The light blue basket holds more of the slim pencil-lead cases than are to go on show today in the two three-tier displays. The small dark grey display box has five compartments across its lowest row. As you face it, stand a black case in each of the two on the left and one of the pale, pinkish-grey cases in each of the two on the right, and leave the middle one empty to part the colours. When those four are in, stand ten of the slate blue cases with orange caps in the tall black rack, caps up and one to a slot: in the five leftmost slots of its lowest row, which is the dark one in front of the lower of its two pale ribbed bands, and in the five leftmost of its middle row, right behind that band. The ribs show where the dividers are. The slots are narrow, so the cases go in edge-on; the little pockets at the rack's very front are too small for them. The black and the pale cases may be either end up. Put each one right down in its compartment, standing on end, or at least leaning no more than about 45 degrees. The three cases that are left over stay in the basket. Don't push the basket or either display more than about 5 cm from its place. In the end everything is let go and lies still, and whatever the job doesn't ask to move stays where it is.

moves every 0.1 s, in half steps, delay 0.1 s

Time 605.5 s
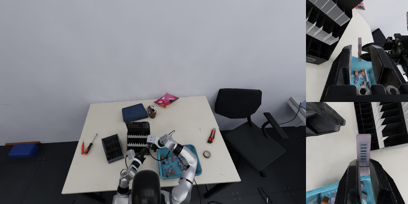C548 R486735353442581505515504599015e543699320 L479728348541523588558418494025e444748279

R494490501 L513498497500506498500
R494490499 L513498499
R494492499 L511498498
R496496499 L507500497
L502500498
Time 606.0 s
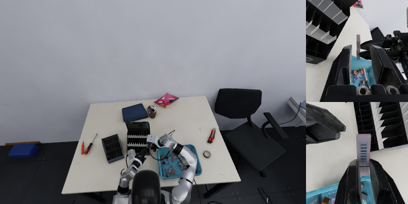C548 R485734353441581505515504599015e542699320 L480727348543523587557418493025e444748279

hold
hold
hold
hold
L505506515
L512514531
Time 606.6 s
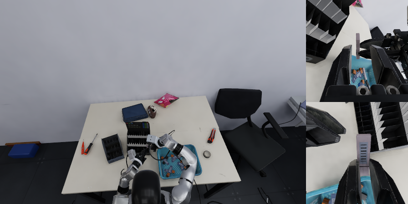C548 R485734353441581505515504599015e542699320 L481727348544522587556418492025e445748280

L514516538
L513516536
L507508522
L502506511
L499500504500500500474
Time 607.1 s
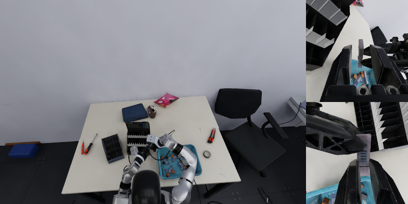C548 R485734353441581505515504599015e542699320 L483730354544523587557418493025e446747282

L500498502500500500474
L498498502500498500488
L498500502500498500495
R502498500500500500514 L498500502500498500496
R502498500500500500514
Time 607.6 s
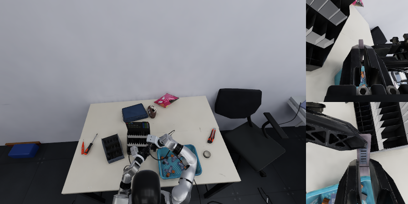C548 R485734353441581505515504599016e543699320 L483730354545523587556418492005e446747283

R515490497500502500511
R526482495500504498500
R556488486496514491500 L480500498500496510496
R577500476493520484500 L462502498502492521496
R606524464489534475500 L422500493502484539496
